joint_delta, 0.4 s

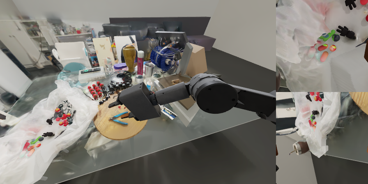R joints 42 78 -82 -64 -37 -112, 521 79 225, 10 84 -53, -7 -53 -85, 68. L joints -67 11 -108 -92 110 -59, 475 546 220, 24 14 -96, 51 -86 0, 68. Base. Camera 297 0 529, 74 0 -67, 1 -100 0

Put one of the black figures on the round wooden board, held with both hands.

B515488482
